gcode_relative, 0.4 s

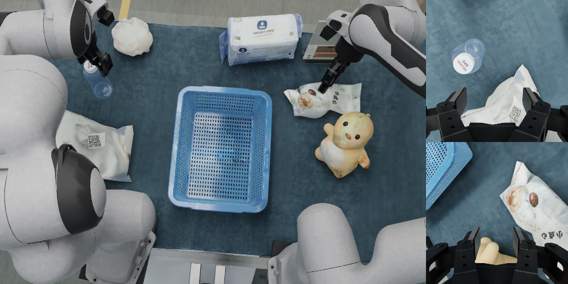R 489 -223 158, -44 21 -87, 76 -43 -49, 38. L 375 383 250, -9 -3 -100, -35 -94 6, 65. Camera -67 -15 1288, 28 5 -96, 20 -98 0

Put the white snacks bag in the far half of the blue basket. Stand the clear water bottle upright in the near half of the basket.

T1 G91 G1 X6.5 Y-40.0 Z-1.8 A3.7 B2.8 C-8.0 S38.5
T2 G91 G1 X19.1 Y19.7 Z-0.9 A0.9 B-3.1 C-2.0 S65.0
